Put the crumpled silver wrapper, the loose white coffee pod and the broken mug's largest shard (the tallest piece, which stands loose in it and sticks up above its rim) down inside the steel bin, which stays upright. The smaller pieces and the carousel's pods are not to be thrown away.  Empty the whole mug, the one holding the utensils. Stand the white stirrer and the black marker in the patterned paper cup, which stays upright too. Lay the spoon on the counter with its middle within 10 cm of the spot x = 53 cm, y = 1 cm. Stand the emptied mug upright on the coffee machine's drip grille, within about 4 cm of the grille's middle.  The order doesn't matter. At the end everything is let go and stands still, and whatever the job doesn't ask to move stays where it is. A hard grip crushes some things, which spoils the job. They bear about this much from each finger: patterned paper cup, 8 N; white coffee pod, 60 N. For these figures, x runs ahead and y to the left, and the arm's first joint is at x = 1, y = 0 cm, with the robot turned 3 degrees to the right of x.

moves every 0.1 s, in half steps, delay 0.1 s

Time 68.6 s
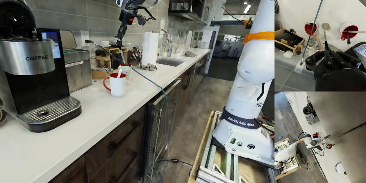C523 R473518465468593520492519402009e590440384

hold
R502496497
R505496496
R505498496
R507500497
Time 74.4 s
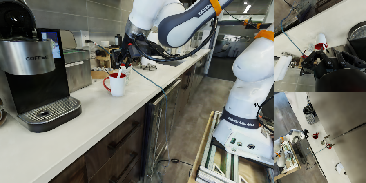C523 R485539410469584545418500443042e609439350

R505490508507506504500
R503490507507506504500
R504490505508506503500
R504490505506504501500
R505492503
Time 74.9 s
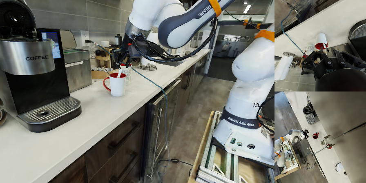C523 R485538411469582547416499445042e608440349

R505496503
R503498502
hold
hold
hold
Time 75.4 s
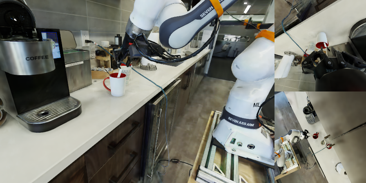C523 R486537411468581549416500446042e609440348

hold
R497510505
R492518509
R487534518
R478550524
R470558526494500501500
R464562527492500502500
R462550519492500502500
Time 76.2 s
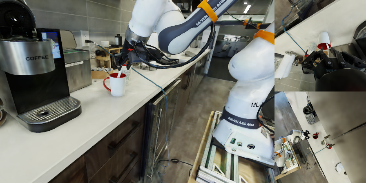C523 R486543416471580552415503447042e604440349

R462536512491498504500
R463520503491498504500
R467508496492498505500
R471502494492496505500
R475500491495496504500
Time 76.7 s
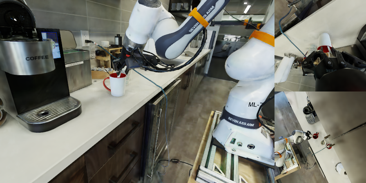C523 R484549419472581551415503448042e597439354

R478498493495496504500
R478500493495498504500
R482500496495498504460
R487502499496498502460
R493502500497500501461
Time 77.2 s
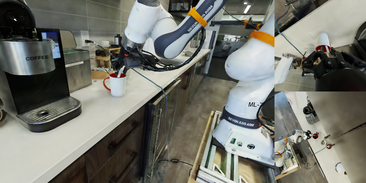C523 R482549418470582549415500447035e596439355

R497502501498500499470
R500500500500500500479
R503498499501500498488
R503498499501500498489
R503498499501500498489
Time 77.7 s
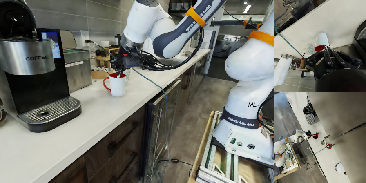C523 R481549418469582548415499447011e596439357

R506486494
R508472491
R515446483
R521422478
R525398483499500494490
R528384489495500492490
R528370504487500487490
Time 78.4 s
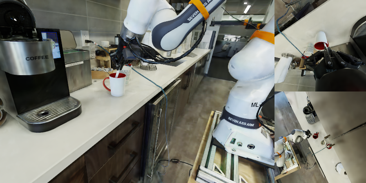C523 R481542416469583546415498447011e601439354

R527366514480500483490
R523372524474498481490
R519382531468496483490
R517412556466494486490
R516436576465490492490
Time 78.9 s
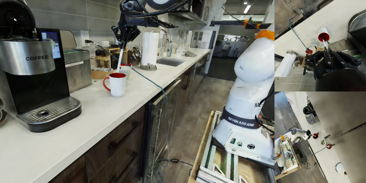C523 R484516421476590538414499448011e610438355

R515466613460488496490
R515484639456486499490
R512502658455486500490
R506512669455484500490
R500520670457484501490
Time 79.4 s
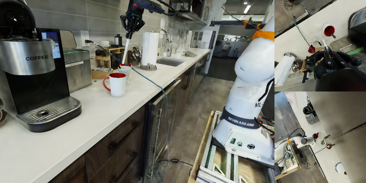C523 R490508446475595518417489446011e605437367

R494522668458484502490
R486518647462486504490
R482516628466486505490
R477510589474488505490
R476504561479490503490
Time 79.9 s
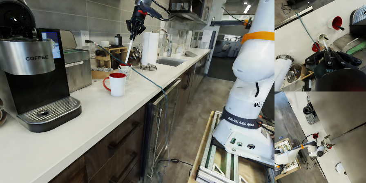C523 R493512476474596496420476445011e592440388

R479498527486492503490
R484492507490492501490
R489492495492494502490
R495492490493494503490
R495494490493494503490
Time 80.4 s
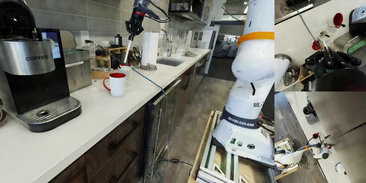C523 R490513483473596491421473445011e586444397

R496498488493494503490
R498498492494496501490
hold
hold
hold
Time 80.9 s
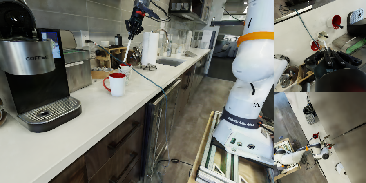C523 R490512482473595488423471444011e586444397

hold
hold
hold
hold
hold
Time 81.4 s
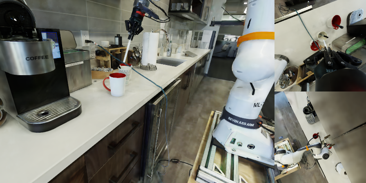C523 R490512481473595488423471443011e585445398

hold
R501514498498500499490
R499526497495498497490
R496554495495498497490
R494576494495498497490
R493594493
R492602495
R492604495
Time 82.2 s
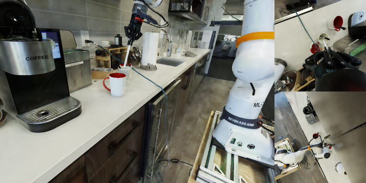C523 R489522480476596483423471444012e583446400

R493602493
R494596491
R495590492
R497570493
R499552494
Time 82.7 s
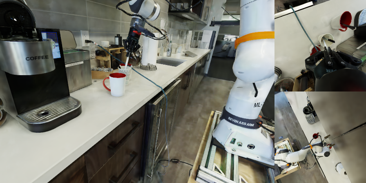C523 R488538480476596483423470444012e580448402

R499530497
R499514497
R499506497505500503523
R499504497505500503523
R499504497505500503522
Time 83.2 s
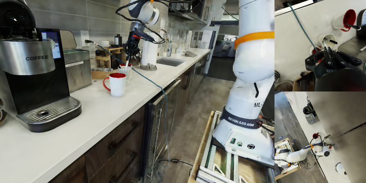C523 R487544479476596483423471444016e579449403

R500504496503500502513
R505490496502500501505
R509474496
R514442500
R521416501502498501500
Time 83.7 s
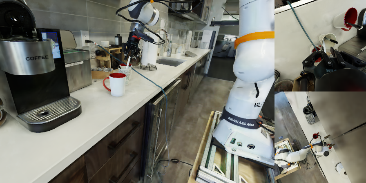C523 R487544480475596485423471443034e580448402

R521410492503490502500
R521412482505480503500
R507428455513464506507
R497442430519452507507
R477468389524442508509
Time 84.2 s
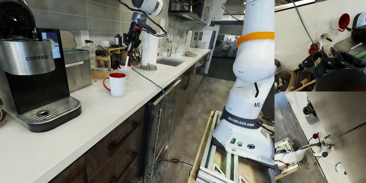C523 R487531479472595488429471436036e584445398

R462486361530438509500
R452508347534436510507
R449524343537438509500
R453538355537440509500
R457544369536444506500
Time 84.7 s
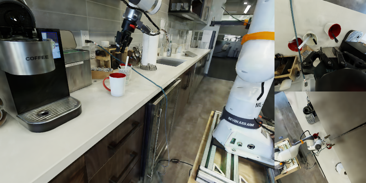C523 R475529452467594492464480409049e589440386

R466544396533450504500
R468540419528456504500
R478528449522468502500
R486518470518476502500
R495506490513486501500
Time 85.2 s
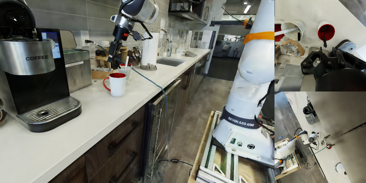C523 R467538432465594498492495400049e589439381

R497498501510492499500
R500494504506496499500
R500492504506496499500
R500492504
R500492504
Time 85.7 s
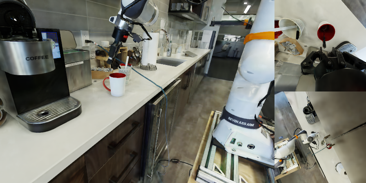C523 R467539431464593500496498400049e589439380

R501492503
R499494502
R499496502
hold
hold
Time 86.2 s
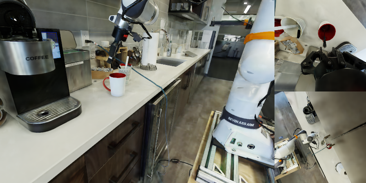C523 R467538431464593501498500400049e590439380

hold
R496508502
R493518503
R486536503497504501500
R479554503
R474566505499506502500
R471572505499508502500
R474562505499506502500
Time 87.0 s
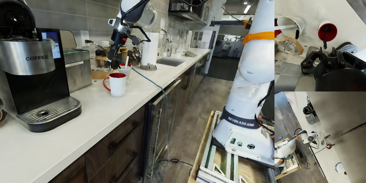C523 R466542432464593501497500400049e588440381

R477550502
R483532501
R487520501
R488512500
R490508501
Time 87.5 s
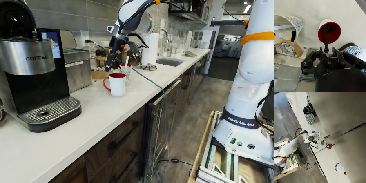C523 R463550432464593502496500400049e583442385

R490508501
R490508501
R491510499499504502460
R491508499499502502460
R494506499500502500460
R496502500500500500464
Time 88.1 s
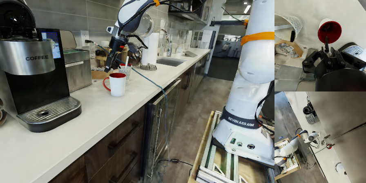C523 R462551432463593502495500400032e582442385

R497498501500500500473
R498496503500500500481
R498496503500500500481
R499498502500500500481
R496486502
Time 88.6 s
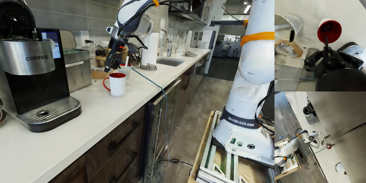C523 R462551432463593502494500400019e582442385

R494476501
R493448500499500502490
R495426497498500503490
R504398493499500509490
R515376488498500515490
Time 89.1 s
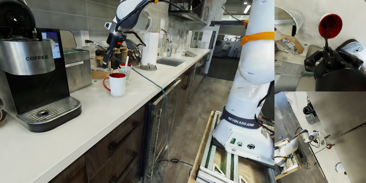C523 R458544434460592503494501400019e583442384

R523364482497498520490
R530360479498496522490
R539382475502490515490
R544406471508486510490
R556450464517478496490
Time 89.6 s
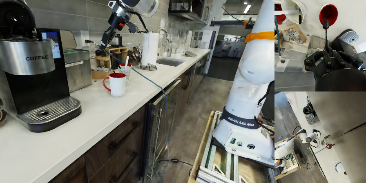C523 R457521434448585505493502400019e592439378

R562484456524470484490
R577516449535460470490
R584534444543452461490
R593554438547446454490
R599566437548444450490
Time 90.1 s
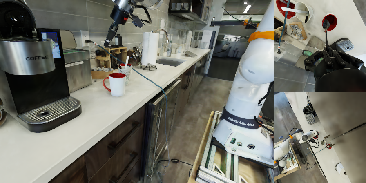C523 R463517429454588511511517402019e598437373

R604582440546442446490
R606594444544440445490
R604610450540440443490
R601620455537440441490
R594630462534440438490
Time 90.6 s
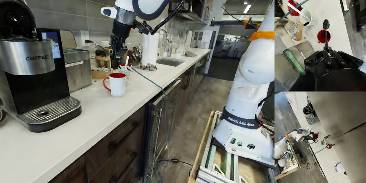C523 R477535417479594527555534424019e599437369

R583638469530440436490
R567638480526442436490
R553636491522444434490
R538616500516452440490
R525596506512460446490
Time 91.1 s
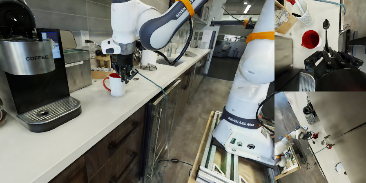C523 R490559412502591542587519455019e590439373

R512564507508470460490
R505540508505478470490
R504516505504486479490
R505502503502492485490
R506494501502494489490
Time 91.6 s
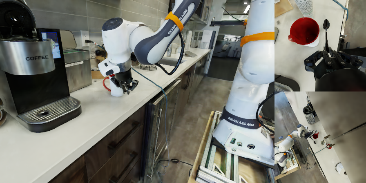C523 R491572413512588547595504469019e579442380

R509490501503496492490
R511490502503496492490
R512492500503496492490
R509492501501498494490
R507494500
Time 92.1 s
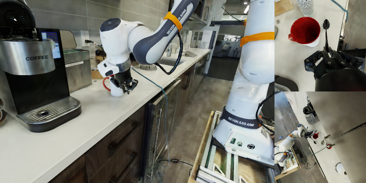C523 R491571413514587548596501471019e578443381

R504496500
R503498502
hold
hold
hold
hold
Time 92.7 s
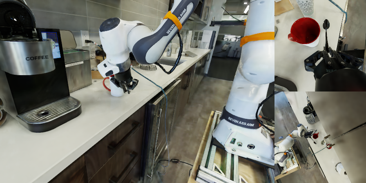C523 R492571413515586548596499472019e578443381

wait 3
R501510498
R501522498
R501540498
R501560498
R500564500
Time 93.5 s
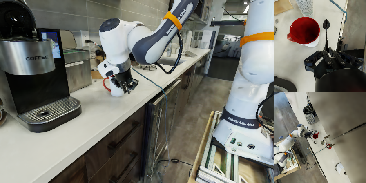C523 R492572413515586548596499471019e578443381

R497562501
R493548500
R492534502501500506490
R489524503500500507490
R488518504500500507490
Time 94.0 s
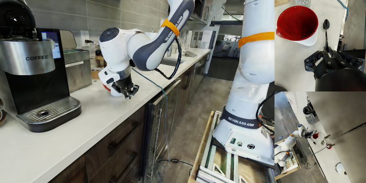C523 R494578412517586548596497471019e574445384

R488518504500500507518
R490518505500500507518
R493516503501500506518
R497514501501500503510
R499496494
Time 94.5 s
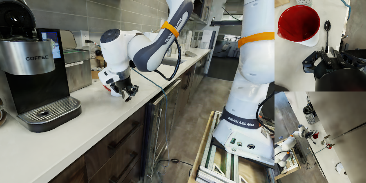C523 R492580413515587548596499471035e574445384

R499478490
R499442483498502503500
R499410476496504507500
R506394475488508519500
R513390475482512529500
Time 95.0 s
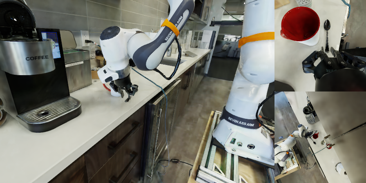C523 R491576411513588546595502469036e576444382

R525394483471518543500
R536398494463524552500
R539400513458528556500
R537404523454530559500
R527414529451530556500
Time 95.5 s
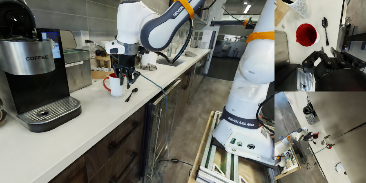C523 R489561408495596526587517454036e593438373

R516426527448530557500
R505444526444528552500
R496458526442528551500
R486474527440526547500
R476486527438524546500
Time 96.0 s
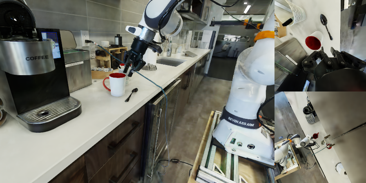C523 R490549418460592495562523425036e607437372

R470496521445518539500
R464504516449512532500
R461500506461504525500
R458494502473498521500
R463490496483494515500
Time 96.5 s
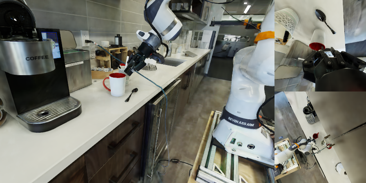C523 R489550424441577476546508411036e606437379

R467486489491492511500
R472482485494492510500
R476482482496492510500
R479482485496492510500
R481482486496492510500
